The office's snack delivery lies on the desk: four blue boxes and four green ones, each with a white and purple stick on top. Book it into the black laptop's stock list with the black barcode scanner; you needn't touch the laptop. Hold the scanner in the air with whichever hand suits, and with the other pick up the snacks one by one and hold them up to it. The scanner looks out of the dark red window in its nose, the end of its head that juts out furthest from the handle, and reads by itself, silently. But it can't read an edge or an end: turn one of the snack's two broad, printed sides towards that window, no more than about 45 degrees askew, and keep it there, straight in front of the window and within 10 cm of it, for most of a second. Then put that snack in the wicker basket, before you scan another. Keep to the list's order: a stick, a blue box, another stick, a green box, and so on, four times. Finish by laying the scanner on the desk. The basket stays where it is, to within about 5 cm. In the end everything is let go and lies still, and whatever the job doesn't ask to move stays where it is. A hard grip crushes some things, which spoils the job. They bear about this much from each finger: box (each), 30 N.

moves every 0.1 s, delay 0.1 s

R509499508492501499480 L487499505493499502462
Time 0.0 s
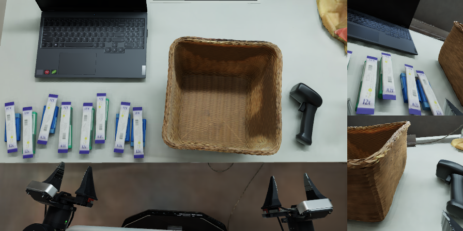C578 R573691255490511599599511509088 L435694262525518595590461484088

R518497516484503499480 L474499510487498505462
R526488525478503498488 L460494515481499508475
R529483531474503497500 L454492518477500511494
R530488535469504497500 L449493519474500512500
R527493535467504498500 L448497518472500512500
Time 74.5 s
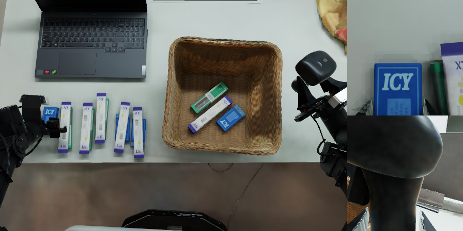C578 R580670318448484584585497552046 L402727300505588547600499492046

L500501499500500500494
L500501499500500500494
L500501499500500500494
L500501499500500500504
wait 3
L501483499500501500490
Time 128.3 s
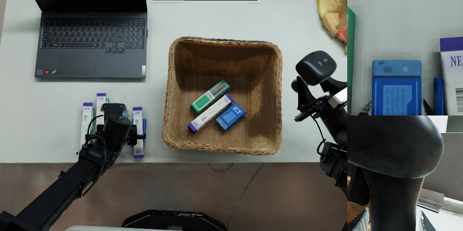C578 R580670318448484584585497552046 L458727293501589546600499499044

L500498504501500500494
L500498503501500500494
L500498503501500499494
L500499502501500499504
L500499502
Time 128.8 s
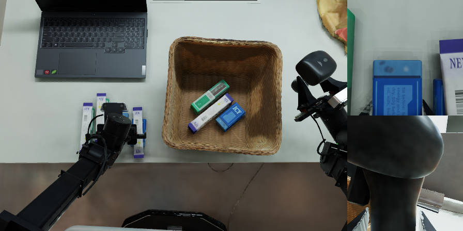C578 R580670318448484584585497552046 L458727294501589546600499499043

hold
hold
L501480500502501500490
L502462500503501499490
L508438501506504497490
L513426502508507496490
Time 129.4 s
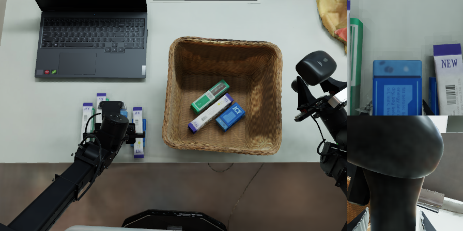C578 R580670318448484584585497552046 L458719294503588548600497498043

L524426501510510494490
L533430501512511493490
L543437502514513493490
L548439504515513492490
L554443505516513491490
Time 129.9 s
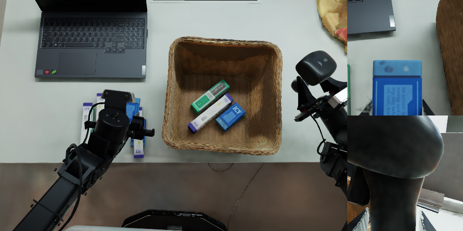C578 R580670318448484584585497552046 L473688296521577561597488481043

L558444507518513490490
L563451507519512490490
L565456507519512490490
L567459507520511489490
L568460508521511489490
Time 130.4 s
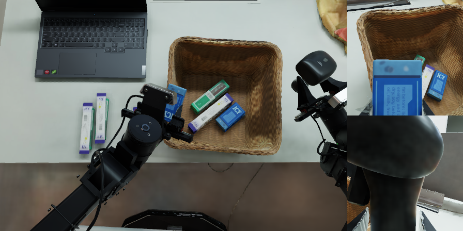C578 R580670318448484584585497552046 L503667297546555570588481456043

L569462507522511489490
L570463506522511489490
L570464506522510488490
L570463505522510488490
L566465503520510489490
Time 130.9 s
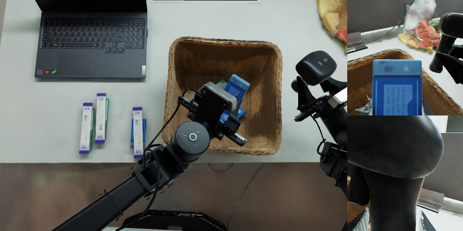C578 R580670318448484584585497552046 L537656298566526571575484436043

L561466501519510489490
L547471500516508491490
L535476499513506493490
L517481499508503495490
L505484499504501496490
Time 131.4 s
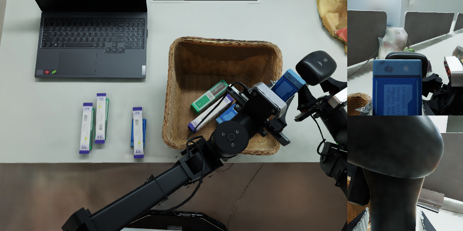C578 R580670318448484584585497552046 L561649298576503565565491424043

L500486498502500497490
L500487498502500497490
L500489498502500498490
L500489498502500498490
L499491499
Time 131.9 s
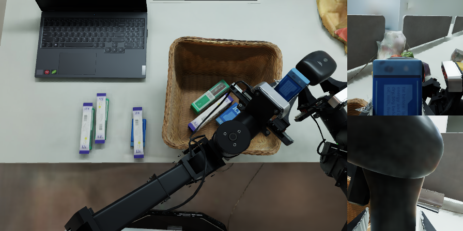C578 R580670318448484584585497552046 L562647298577501564564491424043

L499494499
L499496499
L499496500
L499497500
L499498500
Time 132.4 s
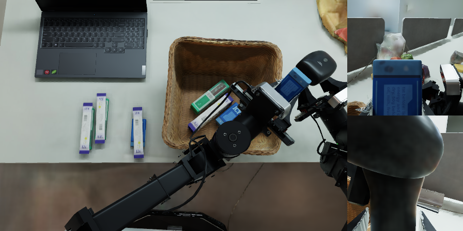C578 R580670318448484584585497552046 L562646298577500564564491424043

hold
hold
L494511500495501505490
L488523500491502510490
L484540501484503516490
L480553504479503521490
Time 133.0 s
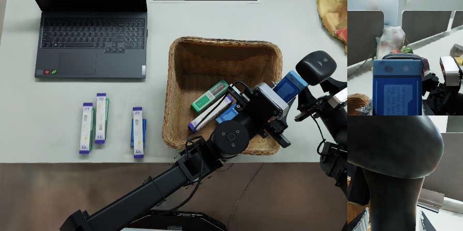C578 R580670318448484584585497552046 L559649297577509563563492423043

L481561504476504524490
L483562503476504524490
L486563502477504524490
L487571502476504526490
L487574499476504526490
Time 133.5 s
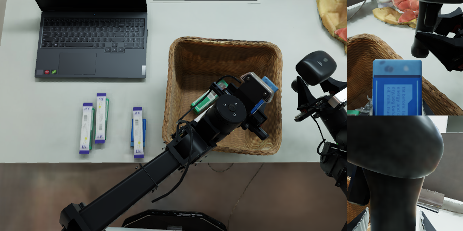C578 R580670318448484584585497552046 L552672301569552550564490423043

L486574497477504526490
L486575493480504524490
L486576489482504522490
L490566489487503515490
L494556490491502510490
